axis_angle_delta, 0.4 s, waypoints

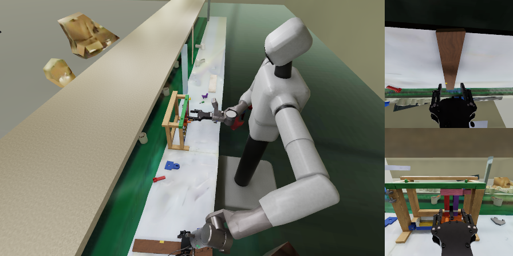R 439 -82 134, 100 4 1, 4 -100 -1, 59. L 378 649 57, 49 5 -87, -10 100 1, 59. Camera 303 798 906, 10 -70 -71, -99 -15 0

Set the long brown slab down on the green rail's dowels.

right position: 0.0 0.0 0.0; gripper: 6.0
left position: 2.6 0.0 -3.8; rotation: -0.61 -0.26 -0.75 0.8; gripper: 6.0
